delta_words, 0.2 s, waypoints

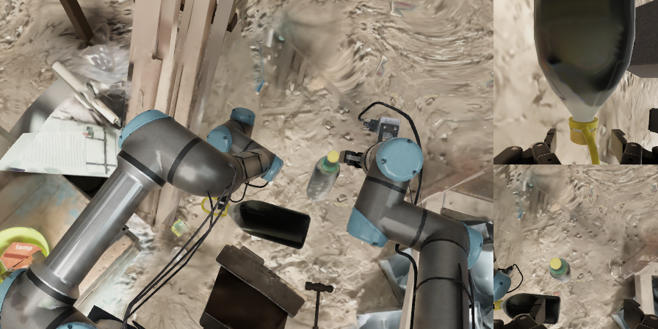R 283 1110 397, 7 95 30, 98 -1 -21, 87. L -74 1605 441, -21 70 -68, -21 -71 -67, 65. Camera 1675, 0 94 34, 100 0 0

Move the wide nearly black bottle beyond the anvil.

R right 0 open 1 L left 6 down 20 near 21 tipaway 0 close 1
